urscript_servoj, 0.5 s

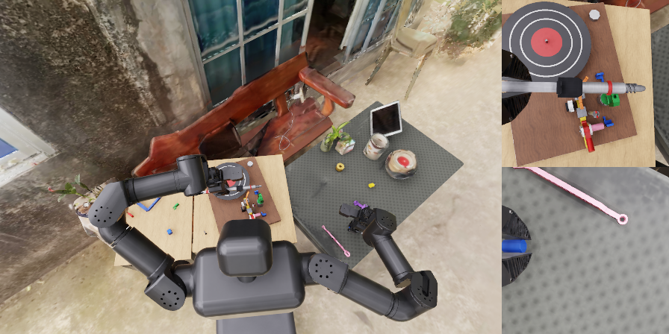R joints -104 -122 121 -125 1 32 69, 208 -525 44, 5 8 -100, 87 -49 0, 14. L joints -136 40 -106 -124 90 67 -23, 371 70 280, 15 -23 -96, -99 -3 -15, 12. Camera -93 -20 1300, 49 -3 -87, -9 -100 -2
servoj([-1.8174, -2.1293, 2.1169, -2.1780, 0.0162, 0.5591, 1.1993]) # right
rq_move(218) # right
servoj([-2.3704, 0.6917, -1.8465, -2.1689, 1.5769, 1.1725, -0.4063]) # left
rq_move(222) # left

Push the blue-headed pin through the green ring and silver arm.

rq_move(255) # right
servoj([-2.2891, 0.4966, -2.0380, -2.0635, 2.0154, 1.1569, 0.0196]) # left
rq_move(255) # left
